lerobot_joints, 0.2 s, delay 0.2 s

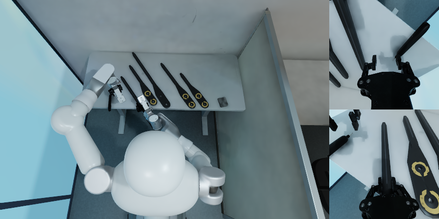R joints 30 0 -55 -78 36 35 -23, 514 162 15, 70 51 -51, 59 -81 0, 24. L joints -107 31 130 -58 -10 -35 -65, 554 312 92, 8 4 -100, -58 82 -1, 46. Camera -4 -19 1202, 38 0 -93, 5 -100 2
{"right_j1.pos": 30.2, "right_j2.pos": -0.3, "right_j3.pos": -55.2, "right_j4.pos": -78.3, "right_j5.pos": 36.0, "right_j6.pos": 34.8, "right_j7.pos": -22.7, "right_grip.pos": 34, "left_j1.pos": -106.8, "left_j2.pos": 31.4, "left_j3.pos": 129.9, "left_j4.pos": -57.7, "left_j5.pos": -9.8, "left_j6.pos": -34.9, "left_j7.pos": -65.4, "left_grip.pos": 65}

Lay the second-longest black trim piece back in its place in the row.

{"right_j1.pos": 34.4, "right_j2.pos": 2.2, "right_j3.pos": -53.1, "right_j4.pos": -81.6, "right_j5.pos": 40.5, "right_j6.pos": 39.0, "right_j7.pos": -22.4, "right_grip.pos": 16, "left_j1.pos": -106.8, "left_j2.pos": 31.4, "left_j3.pos": 129.9, "left_j4.pos": -57.7, "left_j5.pos": -9.8, "left_j6.pos": -34.9, "left_j7.pos": -65.4, "left_grip.pos": 66}
